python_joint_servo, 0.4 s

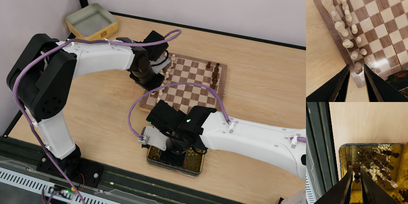R joints 69 99 66 -45 -4 -19, 112 24 56, 1 21 -98, 100 -2 0, 15. L joints -27 100 65 -36 0 -3, 339 132 66, 31 -14 -94, -41 -91 0, 28. Camera -119 6 725, 51 14 -85, 27 -96 0
right.servo_j([1.210, 1.724, 1.146, -0.787, -0.072, -0.332])
right.gripper.move(0.015)
left.servo_j([-0.469, 1.740, 1.140, -0.633, -0.001, -0.044])
left.gripper.move(0.028)

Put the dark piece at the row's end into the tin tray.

right.servo_j([1.210, 1.758, 1.150, -0.782, -0.071, -0.332])
right.gripper.move(0.000)
left.servo_j([-0.473, 1.745, 1.121, -0.636, 0.004, -0.050])
left.gripper.move(0.029)
